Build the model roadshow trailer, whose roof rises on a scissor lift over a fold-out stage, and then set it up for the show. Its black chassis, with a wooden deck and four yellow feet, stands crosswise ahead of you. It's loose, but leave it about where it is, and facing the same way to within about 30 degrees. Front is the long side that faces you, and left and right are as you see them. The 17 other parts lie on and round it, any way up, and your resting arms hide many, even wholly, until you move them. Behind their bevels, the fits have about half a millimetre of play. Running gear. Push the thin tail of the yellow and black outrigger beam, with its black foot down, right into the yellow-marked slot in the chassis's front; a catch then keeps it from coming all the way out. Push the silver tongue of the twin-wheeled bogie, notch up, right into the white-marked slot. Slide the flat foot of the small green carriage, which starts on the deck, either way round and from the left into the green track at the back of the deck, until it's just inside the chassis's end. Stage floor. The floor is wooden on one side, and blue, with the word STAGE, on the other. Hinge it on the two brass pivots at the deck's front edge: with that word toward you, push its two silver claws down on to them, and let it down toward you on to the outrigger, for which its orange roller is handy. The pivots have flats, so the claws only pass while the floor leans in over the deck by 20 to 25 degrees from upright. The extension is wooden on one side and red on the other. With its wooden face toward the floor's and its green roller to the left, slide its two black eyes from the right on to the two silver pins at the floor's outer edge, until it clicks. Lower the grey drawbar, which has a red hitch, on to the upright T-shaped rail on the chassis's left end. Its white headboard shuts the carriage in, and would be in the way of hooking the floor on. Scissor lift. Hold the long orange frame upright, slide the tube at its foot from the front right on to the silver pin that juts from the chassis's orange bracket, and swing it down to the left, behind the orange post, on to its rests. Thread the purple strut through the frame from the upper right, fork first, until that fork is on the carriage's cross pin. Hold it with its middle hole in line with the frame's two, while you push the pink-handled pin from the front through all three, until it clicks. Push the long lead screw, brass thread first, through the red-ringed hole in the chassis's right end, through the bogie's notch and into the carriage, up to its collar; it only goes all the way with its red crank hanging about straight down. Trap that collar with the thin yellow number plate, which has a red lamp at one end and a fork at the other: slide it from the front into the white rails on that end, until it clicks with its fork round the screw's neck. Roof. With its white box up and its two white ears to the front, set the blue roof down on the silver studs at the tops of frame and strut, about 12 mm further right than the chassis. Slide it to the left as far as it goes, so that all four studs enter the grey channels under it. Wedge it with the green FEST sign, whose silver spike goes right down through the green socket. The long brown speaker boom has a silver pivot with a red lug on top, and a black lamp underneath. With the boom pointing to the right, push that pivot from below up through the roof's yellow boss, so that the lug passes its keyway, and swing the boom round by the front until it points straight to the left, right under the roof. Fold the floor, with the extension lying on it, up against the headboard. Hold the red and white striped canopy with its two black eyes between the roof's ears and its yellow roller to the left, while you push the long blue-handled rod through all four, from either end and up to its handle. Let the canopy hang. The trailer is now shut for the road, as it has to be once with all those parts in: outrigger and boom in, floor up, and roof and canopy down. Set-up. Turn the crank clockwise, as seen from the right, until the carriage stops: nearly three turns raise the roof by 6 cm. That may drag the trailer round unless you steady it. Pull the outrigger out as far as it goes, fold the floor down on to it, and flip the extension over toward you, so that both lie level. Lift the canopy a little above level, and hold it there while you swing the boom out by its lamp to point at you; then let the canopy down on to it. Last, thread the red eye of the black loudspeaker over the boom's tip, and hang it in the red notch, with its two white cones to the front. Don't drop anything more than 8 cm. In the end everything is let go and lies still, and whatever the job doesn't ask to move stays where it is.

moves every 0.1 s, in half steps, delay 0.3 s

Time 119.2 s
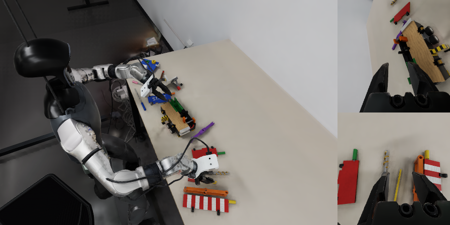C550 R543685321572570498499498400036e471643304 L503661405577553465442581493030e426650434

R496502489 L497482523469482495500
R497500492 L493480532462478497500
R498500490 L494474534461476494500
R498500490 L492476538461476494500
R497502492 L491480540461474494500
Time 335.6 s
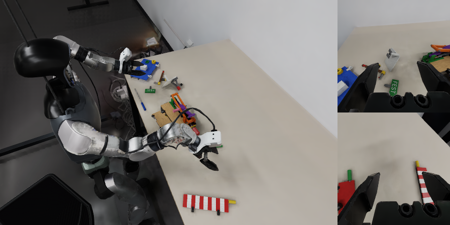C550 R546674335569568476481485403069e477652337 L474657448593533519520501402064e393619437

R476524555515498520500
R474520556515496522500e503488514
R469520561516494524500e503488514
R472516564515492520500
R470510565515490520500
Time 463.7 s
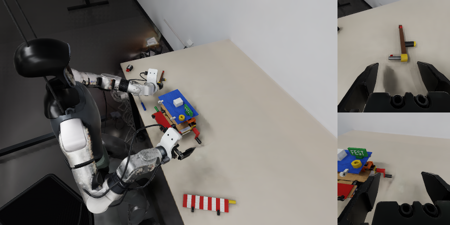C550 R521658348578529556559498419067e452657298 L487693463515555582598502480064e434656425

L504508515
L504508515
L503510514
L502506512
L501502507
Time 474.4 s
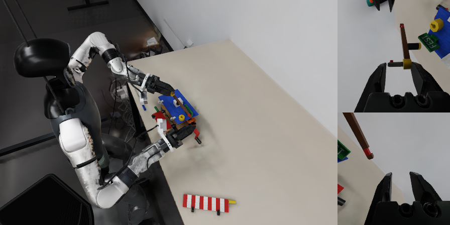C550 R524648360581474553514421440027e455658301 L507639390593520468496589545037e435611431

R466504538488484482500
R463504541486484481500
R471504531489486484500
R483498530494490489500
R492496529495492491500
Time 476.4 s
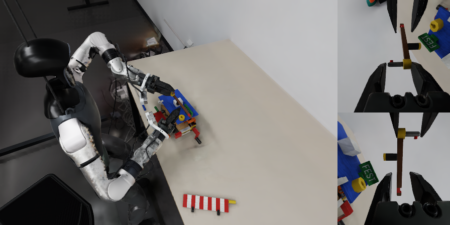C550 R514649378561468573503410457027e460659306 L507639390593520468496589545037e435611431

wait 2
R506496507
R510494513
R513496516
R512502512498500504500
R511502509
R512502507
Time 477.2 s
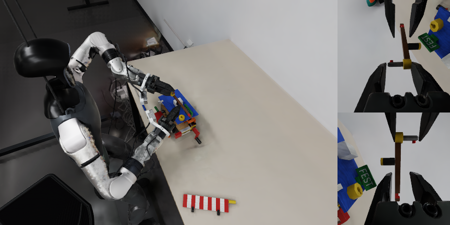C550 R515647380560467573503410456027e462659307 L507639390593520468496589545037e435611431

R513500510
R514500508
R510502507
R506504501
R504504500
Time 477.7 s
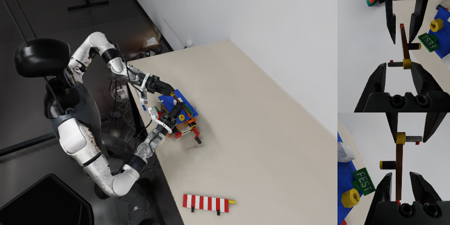C550 R517646383559467573503410457027e463659309 L507639390593520468496589545037e435611431

R503504497
R503504497
R503502497
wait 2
R500500500500500500472
R500500500500500500472
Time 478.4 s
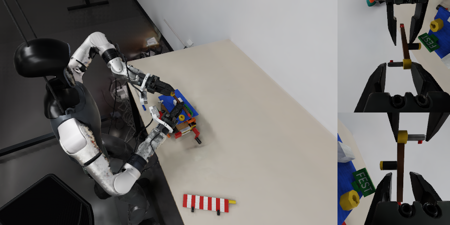C550 R517647383560468573504410457027e464659310 L507639390593520468496589545037e435611431

R500500500498500499485
R500500500500500500491
R500500500500500500491
R500500500500500500491
hold
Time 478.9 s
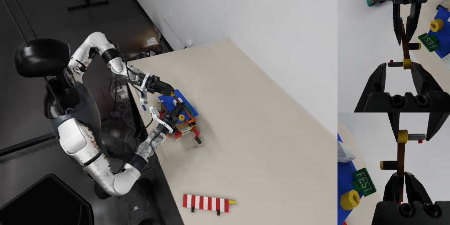C550 R517647383560468573504410457009e464659310 L507639390593520468496589545038e435611431

hold
hold
hold
L500500500500500500518
L500500500500500500518
L500500500500500500516
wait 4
L489498504
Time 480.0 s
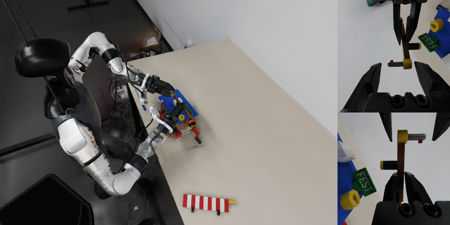C550 R517647383560468573504410457009e464659310 L507639390593520468496589545054e434611432

L479496508
L474496509
L476500500
L480500500
L482498501
L483498504
L481498503
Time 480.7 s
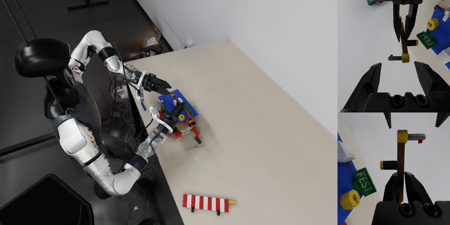C550 R517647383560468573504410457009e464659310 L503638392593520469496590544054e431610433

L487500501
L492502499
L497504497
L497502497
L497502497
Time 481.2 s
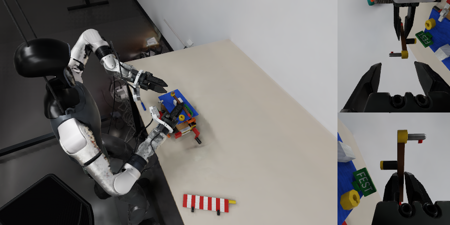C550 R517647383560468573504410457009e464659310 L501637393593519469496590544054e428610435

L497502497
hold
hold
hold
R519502476494508498491 L512510527503490503528
R536506452492514494491 L524518554506480507528
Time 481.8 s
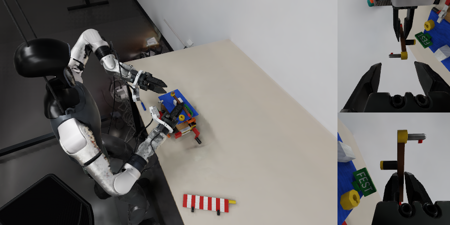C550 R517647383560468573504410457009e464659309 L500638392593520468496590544054e428610435

R549508436492520494491 L533524571508472508516
R540518437487516499491 L534526573507470509500
R532528436480514502491 L535530576507470509500
R525534437477512503491 L533528580505470509500
R521548446476508505491 L531526583505468509500
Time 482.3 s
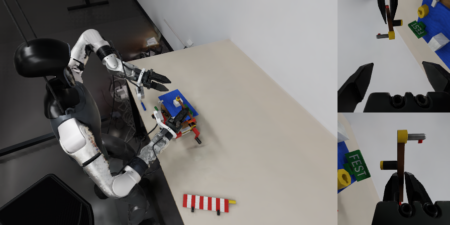C550 R524648375565471570498407463009e464656306 L504641401595524481487587547082e429610434

R523558451476506505491 L529522584504468511500
R521560457476506505491 L526518577505470509500
R516570472478502501491 L521512577505470509500
R515580485479498498491 L516510579503468508500
R515582491480496496491 L514504578503468508500
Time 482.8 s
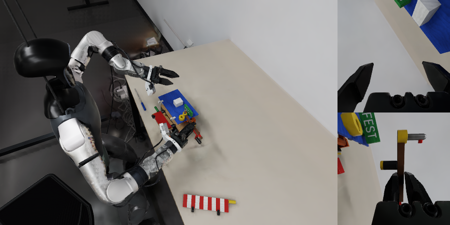C550 R529660363570486570499402482009e463653303 L511646419595531505470583547082e432611433

R507582505482492497491 L511498581501466507500
R502584516482490497491 L509494585501462507500
R499568517486490498491 L507490570500468504500
R489544521490494498491 L504482571498466504500
R481520529 L501476579498462506500
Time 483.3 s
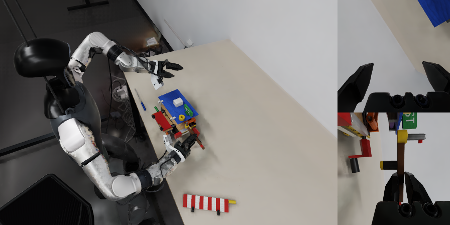C550 R531674364567492574497400493009e465655306 L514647433590536526456580542082e434612432

R484506528 L500478561498470504500
R490506513 L495474557495468502500
R497508501 L492468560490464502500
R497508501 L493458556482458501500
R498508499 L494452543478458499500
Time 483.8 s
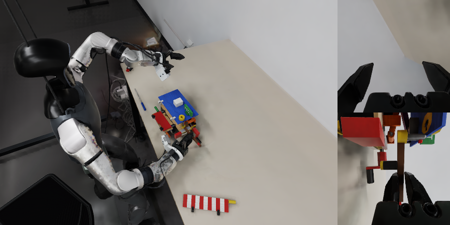C550 R529679369565493576495400496009e466657311 L514643447579540547443577528082e437610429

R498506499 L500454511470462498500
R499506497 L502460486466468498500
R499504497 L508474457464478497500
L513486440465486500500
L516494433470494500500
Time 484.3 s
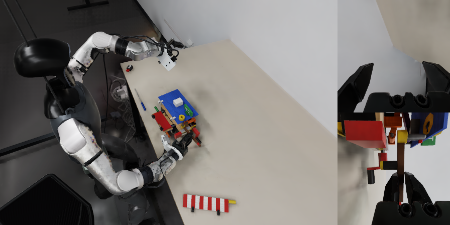C550 R528679369565494576495400496009e466657311 L514635450564551557438579499082e441608424

L518500429473498501500
L515504430478500501500
L516510424480504502500
L509504454487502501500
L506508455488502502500
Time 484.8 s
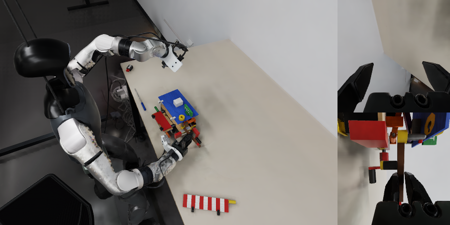C550 R528680369565495576496400497009e466657310 L518636435562562548437576484082e446607417

L506510446488504502500
L508518425486506503500
L505510452489504500500
L502512455491504500500
L498520449490506502500
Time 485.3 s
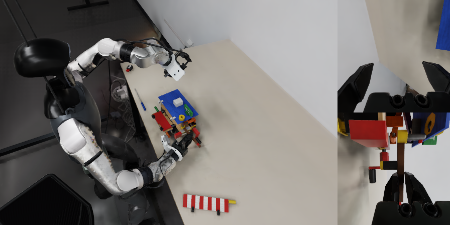C550 R528680369565495576496400497009e466657310 L520640421562568539434572479082e449607412

L499530428491508505500
L499520452492506503500
L498522454492506503500
L498524449491506505500
L497530436491508505500
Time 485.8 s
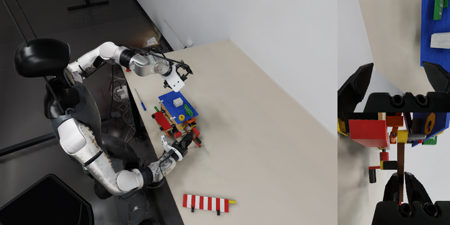C550 R528680369565495576496400497009e466657310 L520644408562572531430569479082e451609408

L498520454492504503500
L499514467493502501500
L500514470495502502500
L500516470495502502500
L501512477495502502500
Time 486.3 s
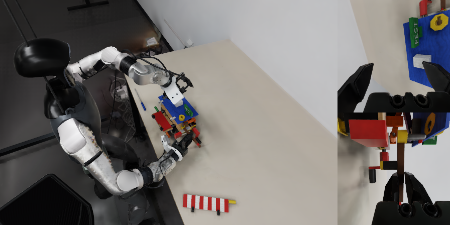C550 R528680369565495576496400497009e466657310 L519649397561575524427565480082e453611404

L501508483
L502506486496500500500
L501506487
L502506490497500501500
L502506490
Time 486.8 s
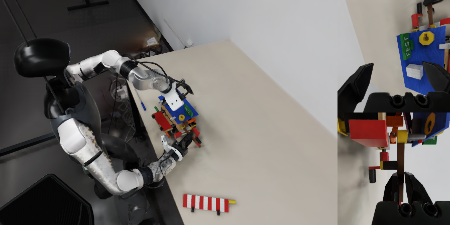C550 R528680369565495576496400497009e466657310 L519652390560577520425563480082e454612401

L501506492497500501500
L500504496
hold
hold
hold
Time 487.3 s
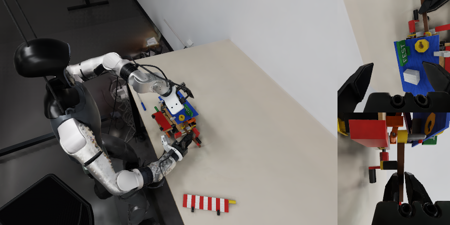C550 R528680369565495576496400497009e466657310 L519653387560578518425563480082e454613399

hold
L503500503
L502500505
L500500504
hold
hold
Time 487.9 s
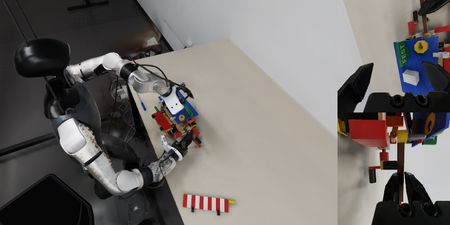C550 R528680369565495576496400497009e466657310 L519653387560578518425563479082e454613399

hold
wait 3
R496500505499504502491
R492500509500506504491
R493498512500508504491
R494494513501508503491
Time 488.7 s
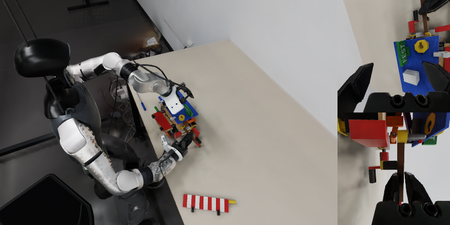C550 R528680369565495576496400497009e465658310 L519654387560578518425563479082e454613399

R493496512501510503491
R493498512501508503491
R497496507
R500496504
hold
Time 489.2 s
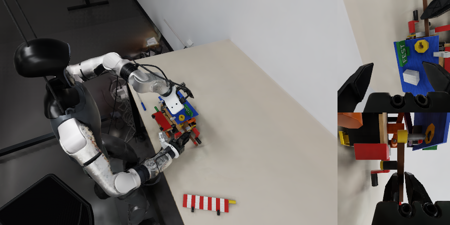C550 R526680371570497572498400497009e463659310 L519654388560578518425563479082e454613399

hold
hold
R500496500
R500492500
R500490500500502500491
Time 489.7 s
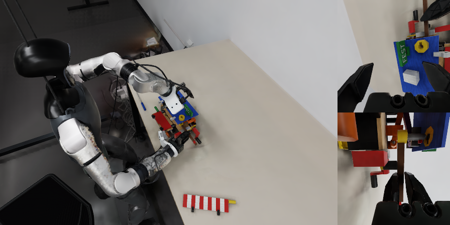C550 R526680371570497571498400497009e463660310 L519654388560578518425563479082e454613399

R501488498
R501486498
R501484498
R500484500
R500484500
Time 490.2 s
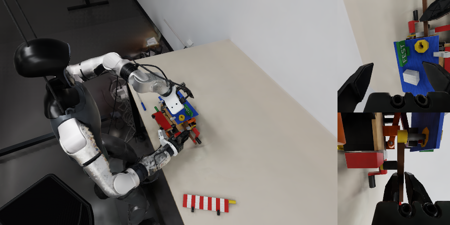C550 R526677371571497571498400498009e463659309 L519654388560578518425563479082e454613399

R500488500
R500492500
R502498501
R503498499
R500498500
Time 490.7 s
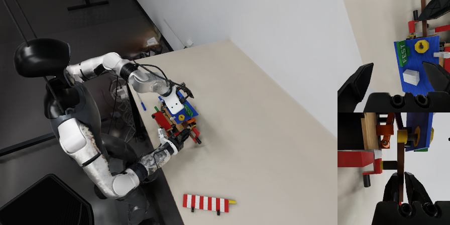C550 R526675371571497571498400498009e463658308 L519654388560578518425563479082e454613399

R500498500
hold
hold
hold
hold
